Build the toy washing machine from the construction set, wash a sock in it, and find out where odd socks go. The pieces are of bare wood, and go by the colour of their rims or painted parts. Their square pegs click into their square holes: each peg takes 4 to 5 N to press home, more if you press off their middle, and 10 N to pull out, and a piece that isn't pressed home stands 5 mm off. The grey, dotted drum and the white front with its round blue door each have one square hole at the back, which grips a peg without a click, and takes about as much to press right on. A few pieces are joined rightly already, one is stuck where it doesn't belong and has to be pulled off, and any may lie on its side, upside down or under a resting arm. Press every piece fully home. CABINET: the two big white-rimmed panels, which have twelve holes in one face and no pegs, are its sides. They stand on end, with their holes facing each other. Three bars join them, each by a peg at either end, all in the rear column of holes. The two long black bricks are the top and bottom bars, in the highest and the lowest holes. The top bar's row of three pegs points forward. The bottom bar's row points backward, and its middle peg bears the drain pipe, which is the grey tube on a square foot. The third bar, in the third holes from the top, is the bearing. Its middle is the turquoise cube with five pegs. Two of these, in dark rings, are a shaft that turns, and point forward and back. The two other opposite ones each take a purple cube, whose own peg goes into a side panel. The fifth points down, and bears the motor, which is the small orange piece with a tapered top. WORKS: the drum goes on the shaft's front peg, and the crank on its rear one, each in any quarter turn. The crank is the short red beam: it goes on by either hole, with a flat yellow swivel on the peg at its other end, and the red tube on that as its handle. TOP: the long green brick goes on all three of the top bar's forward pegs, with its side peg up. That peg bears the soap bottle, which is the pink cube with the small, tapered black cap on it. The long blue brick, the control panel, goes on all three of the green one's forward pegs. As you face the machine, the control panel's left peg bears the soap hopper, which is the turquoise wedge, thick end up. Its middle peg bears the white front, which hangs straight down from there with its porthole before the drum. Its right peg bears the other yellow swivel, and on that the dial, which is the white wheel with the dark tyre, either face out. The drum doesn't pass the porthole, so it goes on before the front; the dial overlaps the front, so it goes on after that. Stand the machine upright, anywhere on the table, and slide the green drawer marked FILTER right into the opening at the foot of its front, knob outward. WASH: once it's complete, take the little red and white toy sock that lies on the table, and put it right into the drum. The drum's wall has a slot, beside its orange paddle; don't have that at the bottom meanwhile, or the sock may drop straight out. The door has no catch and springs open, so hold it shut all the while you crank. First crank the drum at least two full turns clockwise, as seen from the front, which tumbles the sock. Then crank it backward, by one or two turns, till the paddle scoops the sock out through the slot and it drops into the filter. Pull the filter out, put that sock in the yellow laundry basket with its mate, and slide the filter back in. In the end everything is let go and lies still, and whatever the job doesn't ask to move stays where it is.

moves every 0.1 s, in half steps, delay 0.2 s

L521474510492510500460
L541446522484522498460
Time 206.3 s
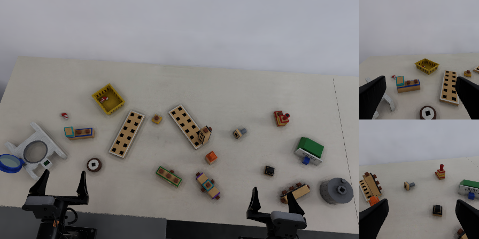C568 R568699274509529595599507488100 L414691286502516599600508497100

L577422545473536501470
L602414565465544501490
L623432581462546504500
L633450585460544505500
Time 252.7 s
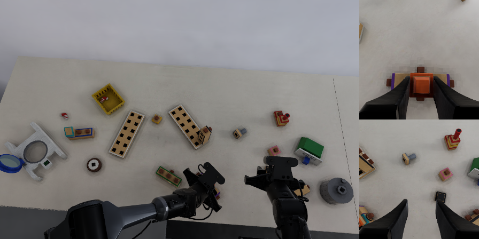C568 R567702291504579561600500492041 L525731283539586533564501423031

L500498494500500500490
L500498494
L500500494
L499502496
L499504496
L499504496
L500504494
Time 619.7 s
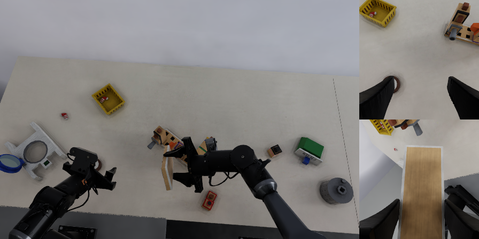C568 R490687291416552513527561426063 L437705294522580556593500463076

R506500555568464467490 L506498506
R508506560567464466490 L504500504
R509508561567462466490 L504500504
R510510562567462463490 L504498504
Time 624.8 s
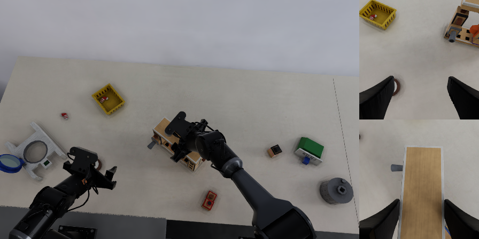C568 R498708317461587531562500579063 L438705295523579557593501462076

R499488501
R497488500
R497488500
R500490500
R500490500
R500488500
R500490500
R500490500
R500490500
R500490500
R500490500
R500492500
R500496500
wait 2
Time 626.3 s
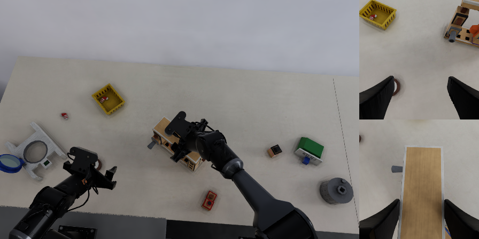C568 R498706317460586532562499579063 L438705295523579557593501462076

hold
R503502492509500497490
R503506483517500495490
R502508484517502495490
R500506494513502496490
R499506501509502497490
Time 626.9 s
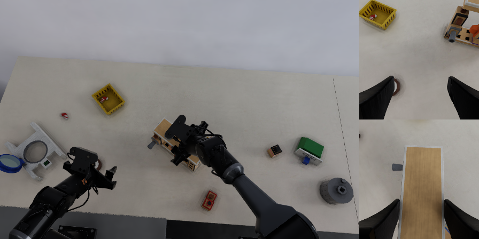C568 R498707315462585536561494579063 L438705295523579557593501462076

R500508503506500497490
R500508503
R499510501
R499512501
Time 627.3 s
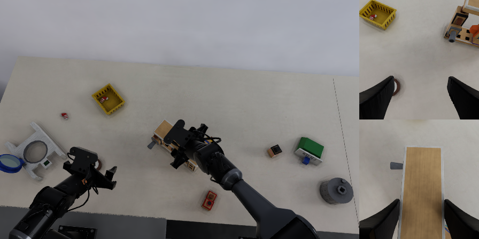C568 R498708315463584541561489578063 L438705295523579557593501462076

R499514501
R499514501500502500490
R497514503500504500490
R500514506
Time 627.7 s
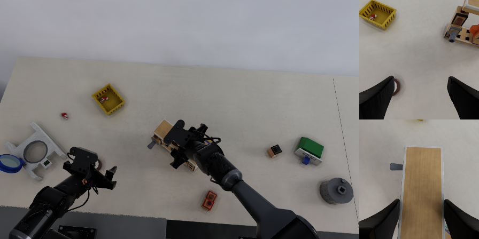C568 R498708315463583541561488578063 L438705295523579557593501462076

R503516509
R506516509
R507516507
R507516507
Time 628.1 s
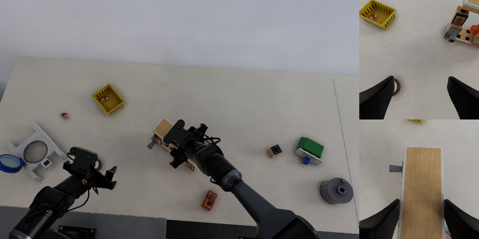C568 R497708315463582543562488577063 L438705295523579557593501462076

R508516509
R508516509
R508516509
R500518508494500497490
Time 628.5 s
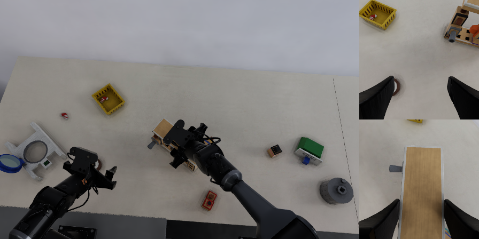C568 R497707316462582543561487578063 L438705295523579557593501462076

R494518506494498497490
R494518506
R497518506494498497490
R497516506494498497490
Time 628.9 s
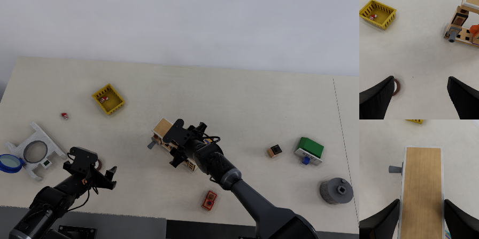C568 R497708316462582543561487578063 L438705295523579557593501462076

R501518507493502498490
R505518511493506501490
R510518510491506503490
R511518509489506503490
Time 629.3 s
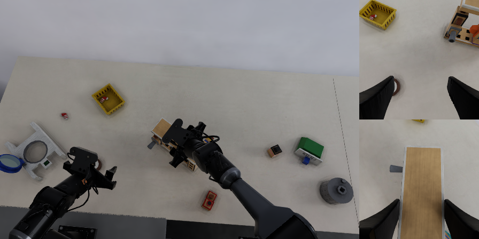C568 R497708316462583541559487579063 L438705295523579557593501462076

R507518507489504503490
R503520503487502501490
R503520500489500500490
R500516500492502500490
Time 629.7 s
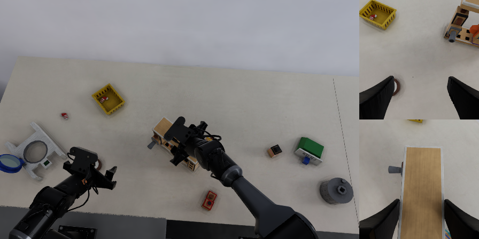C568 R497708317461583540561491578063 L438705295523579557593501462076

R500512500492502500490
R501512499493502498490
R500512500494502500490
R500512500494502500490
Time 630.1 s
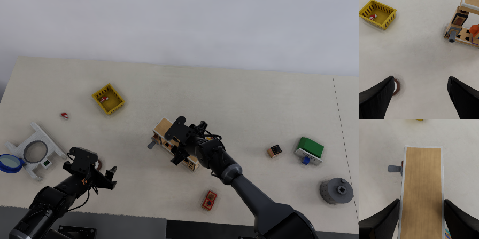C568 R498709317461584539561492579063 L438705295523579557593501462076

R501512499494502500490
R501512499494502500490
R500512500494502500490
R500512500494502500490
R501514499494502500490
R501512499494502500490
R501512499494502500490
R500512500494502500490
R500512500494502500490
R501512499494502500490
R501512499494502500490
R500512500494502500490
R500512500494502500490
R501512499494502500490
R501512499494502500490
R500512500494502500490
R500512500494502500490
R501512499494502500490
R501512499494502500490
R501498499493502501490
R503482497493502501490
R501472496493502501490
R501466496493502501490
R503472500
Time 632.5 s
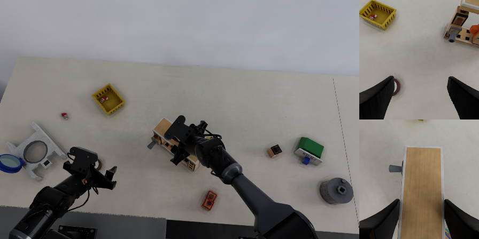C568 R497708317461584537561493579063 L438705295523579557593501462076

R503482503
R504498504
R504506504
R506510506
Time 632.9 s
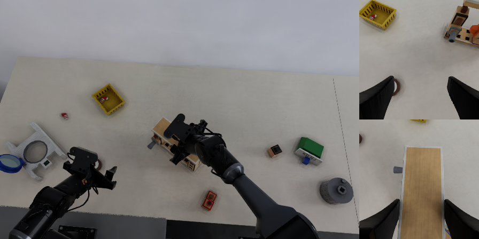C568 R497705316460585535561495579063 L438705295523579557593501462076

R506508506
R506508506
R504506504
R504506504
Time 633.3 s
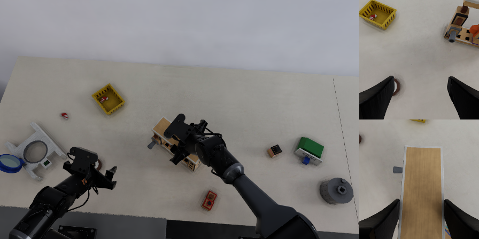C568 R497705316460585536561495579063 L438705295523579557593501462076

R504508504
R504508504
R504506504
R504506504
R504508504
R504508504
R504506504
R504506504
R504508504
R504506504
R504506504
R504508504
R504508504
R504506504
R504506504
R504508504
R504508504
R504508504
R504506504
R504508504
R503506503
R503506503
R503506503
R503508506494502500490
R504508507493502501490
R503514506493502501490
R501518504493502501490
R499516504
R500516503
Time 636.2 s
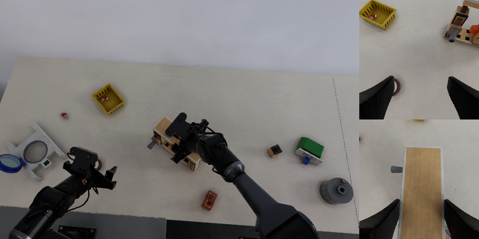C568 R498706317460585535562496579063 L438705295523579557593501462076

R500516503
R500514503
R500514503
R501514501
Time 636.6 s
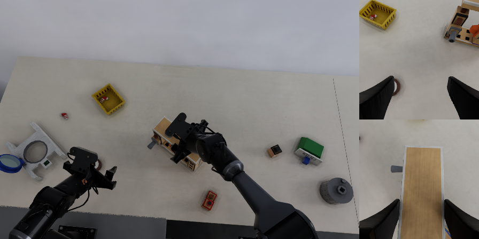C568 R498707317460585534562497579063 L438705295523579557593501462076

R501514501
R501512501
R501512501
R501510501
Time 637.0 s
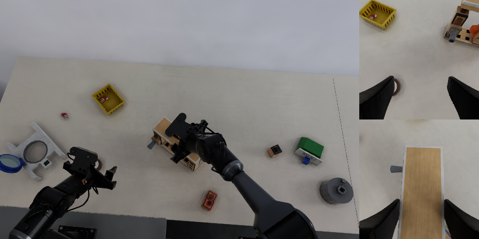C568 R498708317460585534562497579063 L438705295523579557593501462076

R501510501
R501510501
R501510501
R501510501
R501508501
R501504501
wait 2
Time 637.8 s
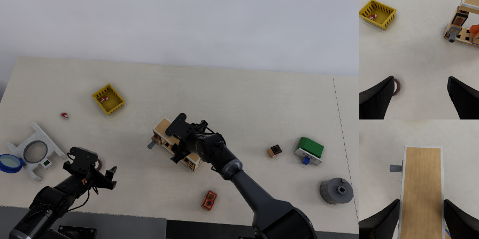C568 R498709317460586533562498578063 L438705295523579557593501462076

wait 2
R500500500503500500490
R501502499
R501504499
R501506499
R500506497
R500506497
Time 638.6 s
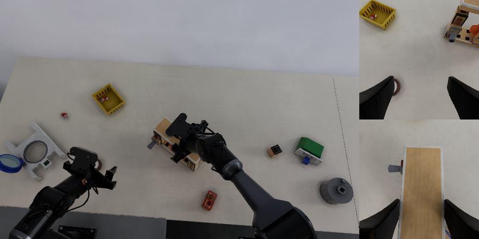C568 R498709317460585534563498578063 L438705295523579557593501462076

R500506497
R500506497
R500506497
R500506497
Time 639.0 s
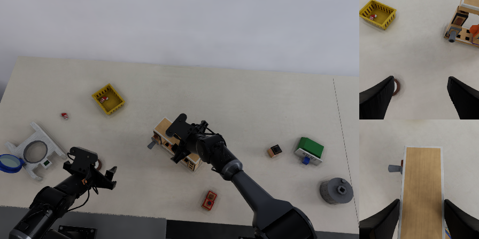C568 R498710317460585534562498578063 L438705295523579557593501462076

R500504497
R500504497
R500504497
R500504497
R500504497
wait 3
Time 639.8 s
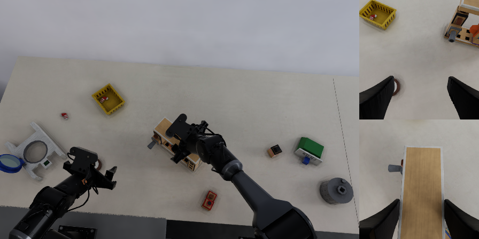C568 R498710317460585535562497578063 L438705295523579557593501462076

R506514492494498497490
R510526482489498494490
R514536478486498491490
R516546471482498490490
R519554465480496488490
R523562461478496486490
R526570455475496485490
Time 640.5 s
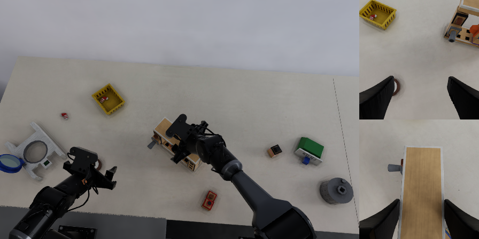C568 R498710317460585535562498578063 L438705295523579557593501462076

R529580450472496483490
R532588444468496481490
R535596438466494480490
R538604433462494478490
R542612426459494475490
R544620419455492474490
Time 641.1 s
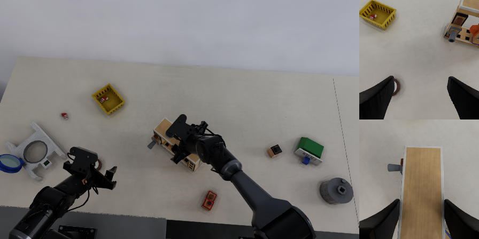C568 R498711317460585535562498578063 L438705295523579557593500462076

R545616420457492472490
R544612421458492474490
R547620413455492474490
R547620413454492472490
R547618416455492474490
R547614416457492472490
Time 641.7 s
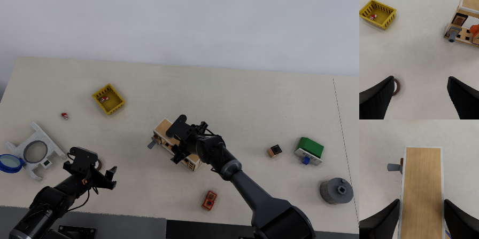C568 R498712317460585534563498578063 L438705295523579557593500462076

R547614416457492472490
R547614416457492472490
R547614416457492472490
R547614416457492472490
R547614416455492474490
R547614416455492474490
R547614416457492472490
R547614416457492472490
R547614416457492472490
R547614416457492472490
R500500500500500500490
hold
R504520493493500496490
R507526487492498494490
R513536479487498493490
R517548469482498490490
R520556464479498487490
R525564457475498485490
R529572452473496484490
R533580445469496483490
R536588440466496480490
R538596433462496478490
R542604426459494475490
R546612419457494472490
R546610419458494474490
R549620410454492472490
R549620410454492472490
R548616412454492472490
R549614413454494472490
R549614413454494472490
R548612412455494474490
R548610412455492474490
R549612413455492474490
R549612413455494474490
R548612412455492474490
R548612412455494474490
R548612412454492472490
R549612413455494474490
R548612412455494474490
R500500500500500500490
hold
R506520492493500496490
R507524487492498494490
R507524487490498496490
R506522489490498496490
R506522489490498496519
R507522487489498494519
R507522487489498494516
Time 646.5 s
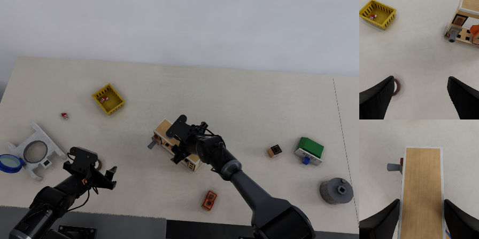C568 R498712317460585534563498578064 L438705295523579557593500462076

R506512492494498497500
R503504497
R504502499
hold
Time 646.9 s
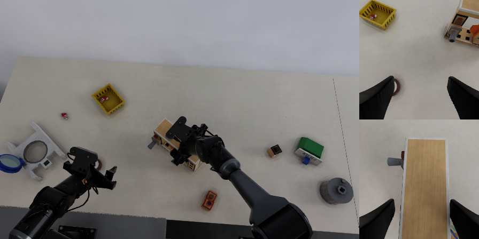C568 R498715316462587530562500578081 L438705295523579557593500462076

hold
hold
hold
hold
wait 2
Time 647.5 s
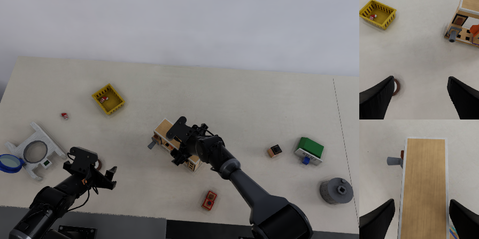C568 R499715316462587530562500579081 L438705295523579557593500462076

hold
hold
hold
hold
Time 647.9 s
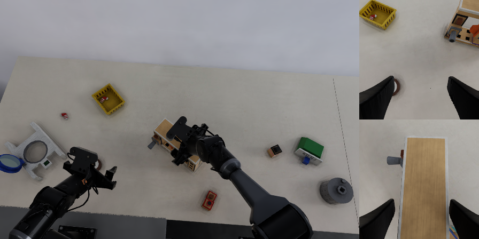C568 R499715316462587530562500579081 L438705295523579557593500462076

R511476489 L521496505493492490462
R523450478499500499500 L542492509485484479462
R546428464499506499500 L566490508474474467476
R564416457499510499500 L578492505462466461495
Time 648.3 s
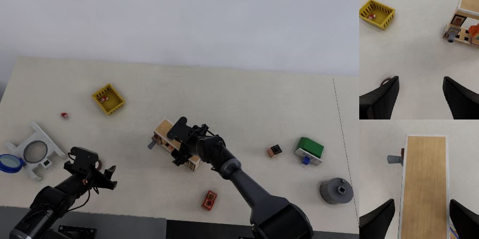C568 R500714315462588529562501579081 L439704295524579556593498463053

R598440455503528500500 L591500499454460458500
R624466452506544500500 L599504493448456458500
R635492447508556500500 L608506487444454462500
R634500445511560503500 L609506483441454465500
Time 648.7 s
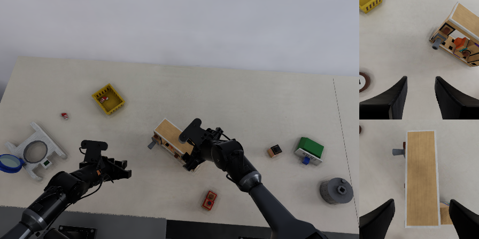C568 R511703307464588531568502573081 L452704296531584545595474483039

R630508441517560506500 L612510475440452469500
R623514437518558510500 L612512469438452471500
R604518441518552510500 L614514462435452476500
R588520448518544510500 L614514456434452481500
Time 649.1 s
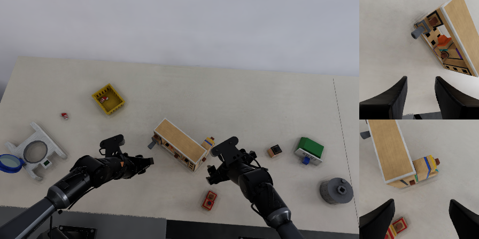C568 R534705296476587544589501546081 L471706294538589526588457518039

R551508472514528506500 L617516448434452486500
R524498493511514503500 L615520441432452491500
R507490507508504500500 L617526431432454496500
R501488510508500500500 L617528425431454500500
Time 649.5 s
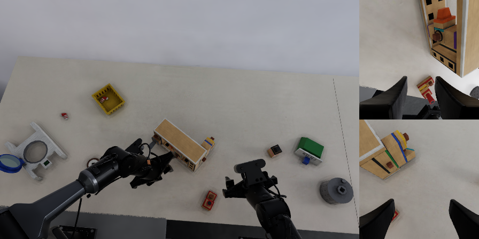C568 R547709287484583553597503525081 L490710288543590506575461554039

R503490509507500499500 L612536420433456503500
R503490509507500499500 L606540417438460508500
R501490507507500499500 L582552432456472506500
R501490507507500499500 L563560450473484504500
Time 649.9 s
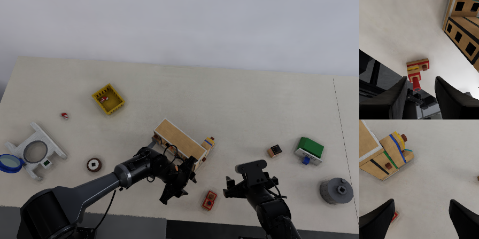C568 R547709287484583554597503524081 L509717277544589485557485581039

R500490508507500499500 L534540475487492501500
R498492507506498500500 L520516492
R498490507506498500500 L511496500
R498490507506498500500 L508490503
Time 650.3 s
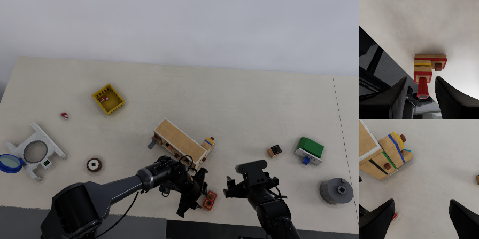C568 R548709287485582554597503523081 L517727269542587475550501587039

R498492507506500500500 L507490502
R498492507506500500500 L506492500
R498492507 L504492499
R498490507506498500500 L504492499
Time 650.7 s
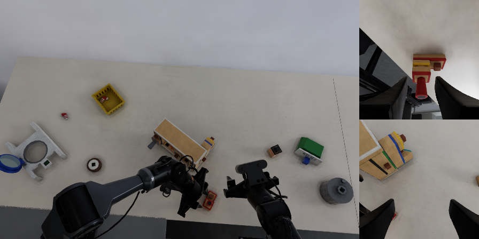C568 R548709287485582555597502524081 L518727269542587475549501587039

R498490507506498500500 L504492499
R498492507506500500500 L504492499
R498492507 L504492499
R497492506 L504494499
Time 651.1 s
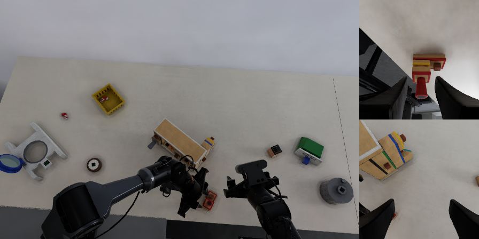C568 R548709287485582555597502524081 L518727269542587475549501587039

R498492507 L503494500
R498490507506498500500 L503494500
R498490507506498500500 L503496500
R497490508506498500500 L501496501
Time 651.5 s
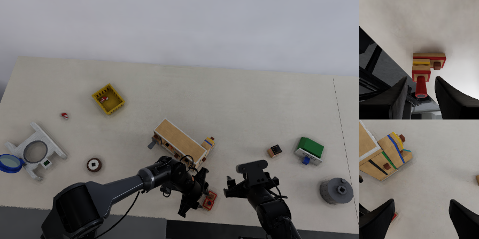C568 R548709287485582555597503522081 L518726269543587475549501587039

R498492507506498500500
R498490507506498500500
R498490507506498500500
R498492507
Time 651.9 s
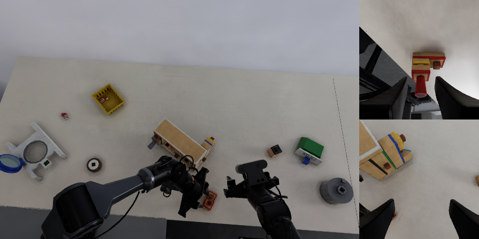C568 R548709287485582554597502524081 L519726269543587475549501587039

R498492507
R498490507506500500500
R498490507506500500500
R498492507507500502500
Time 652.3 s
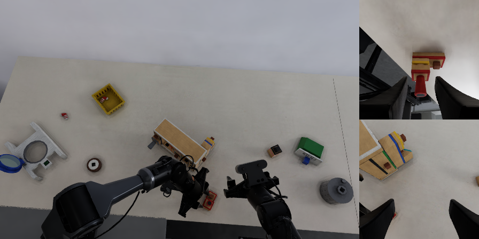C568 R548709287485582554597502524081 L519726269543587475549500587039

R497492506
R498490507 L507516496
R497490508 L511530492
R497490508 L511534489
R498490507 L511538489
R497490508 L509536489
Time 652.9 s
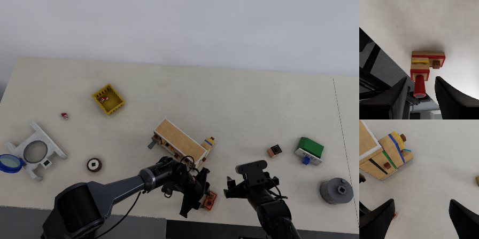C568 R548709287485582555597502524081 L520727269544586476548500588039

R497490508 L507530490
R497490508 L506526492
R497490508 L506522492
R498490507 L507522493
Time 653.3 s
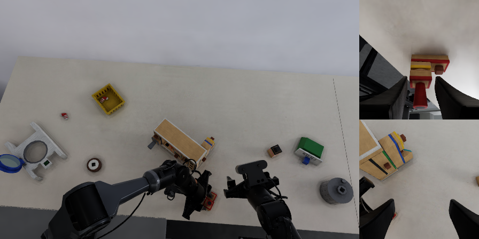C568 R548709287485582555597502524081 L522731268544587475547501588039

R497492506 L507524493
R497492506 L507522493
R497492506 L506520494
R499492504 L503514494
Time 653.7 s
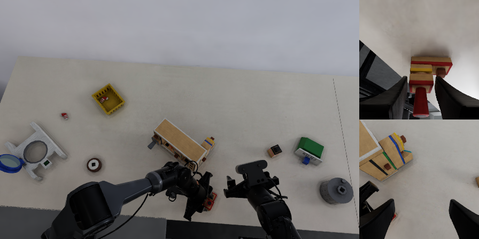C568 R548709287485582555597502524081 L523734267544587475547501588039

R499492504 L501512496
R499492504 L500510497
R499494504 L499510496
R499494504 L499510496
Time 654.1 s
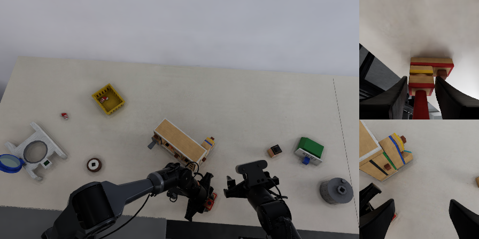C568 R548709287485582556597502524081 L524735267544586476547501588039

R499494504 L499510496
R499494504 L499510496
R499494504 L497510497
R499494504 L497508497
R497496503 L499504499
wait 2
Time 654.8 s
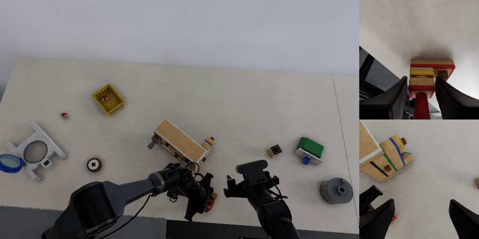C568 R548708288484581557597502524081 L524736266544587475548501588039

hold
hold
hold
hold
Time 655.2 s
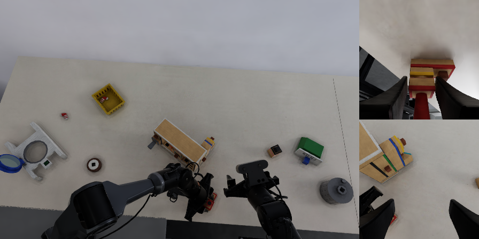C568 R548708288484581557597503523081 L524736266543587475548501588039

hold
hold
L500500500503500500461
L500500500503500500461
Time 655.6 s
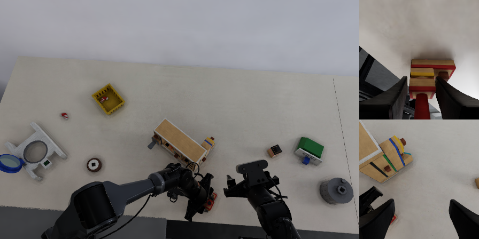C568 R548708288485581557597502524081 L524736266543587475548501588039

L500500500500500500470
L497500500500500500470
L497500500500500500470
hold
